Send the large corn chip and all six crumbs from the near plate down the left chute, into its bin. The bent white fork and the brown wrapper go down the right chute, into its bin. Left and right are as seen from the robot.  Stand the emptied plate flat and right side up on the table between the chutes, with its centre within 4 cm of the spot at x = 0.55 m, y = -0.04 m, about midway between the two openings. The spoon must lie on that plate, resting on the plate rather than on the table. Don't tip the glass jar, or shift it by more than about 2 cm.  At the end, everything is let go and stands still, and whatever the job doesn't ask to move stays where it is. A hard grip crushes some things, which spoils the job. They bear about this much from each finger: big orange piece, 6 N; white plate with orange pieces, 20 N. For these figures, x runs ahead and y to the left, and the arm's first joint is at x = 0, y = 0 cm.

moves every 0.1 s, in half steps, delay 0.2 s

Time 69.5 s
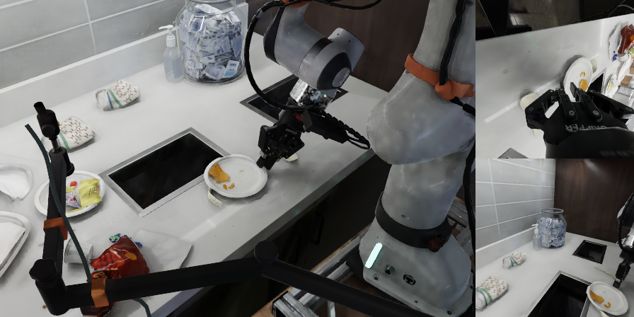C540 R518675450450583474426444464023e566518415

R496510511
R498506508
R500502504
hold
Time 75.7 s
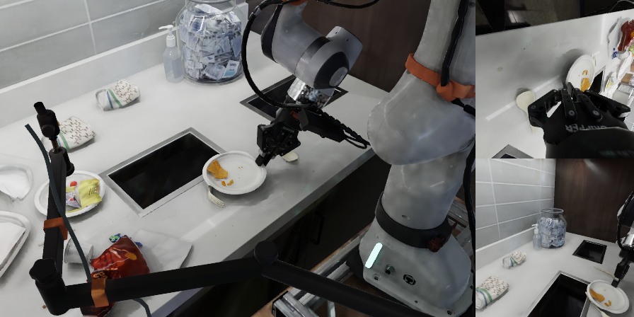C540 R516674451450583476425444465010e567518412

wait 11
R500492500
R500484500
R488468516501496498500
R477456533502492497500
R451460569506484494500
R427468601507478492500
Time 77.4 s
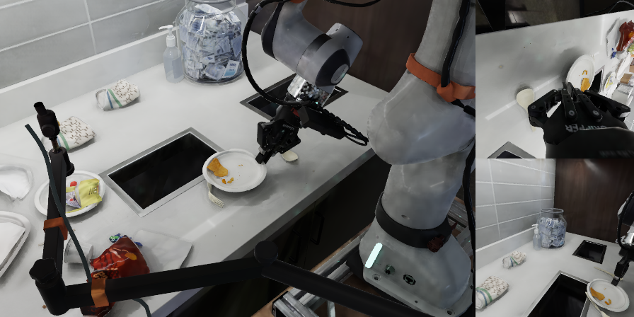C540 R516671452451583475425445463010e567517411

R411482622508474491500
R402496630506472490500
R396506627507470483500
R394512623511470476500
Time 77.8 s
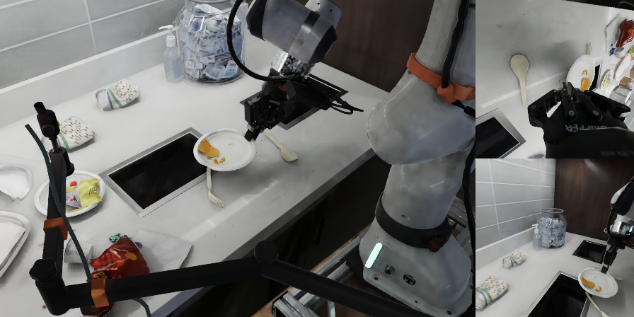C540 R507662467457587475428450451010e566518413

R409502586520478465500
R423490550529486459500
R439478513536494454500
R447466495543498453500
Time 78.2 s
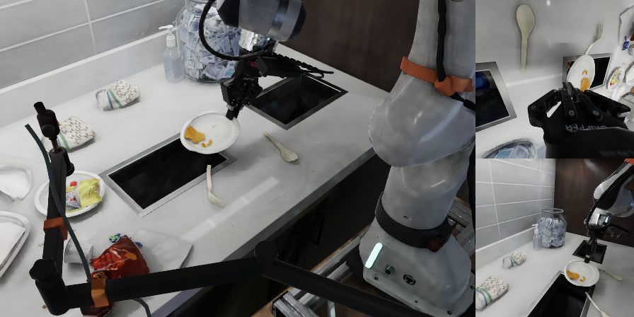C540 R496660482475594478429467438010e561521418

R452456484545500454500
R455448481546500457500
R456448477547500458500
R456450472544500456500
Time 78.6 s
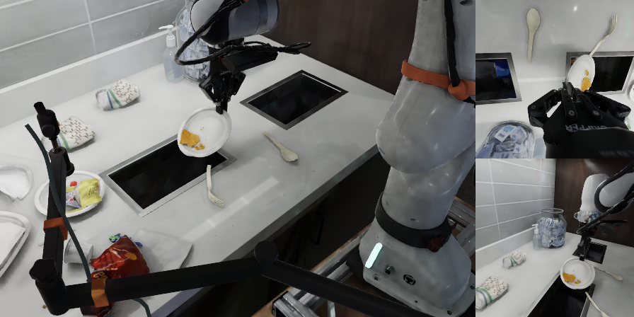C540 R491655481502600499425501433010e557520413

R452452467545500454500
R446454466547500451500
R439460465547500451500
R431470463544498452500
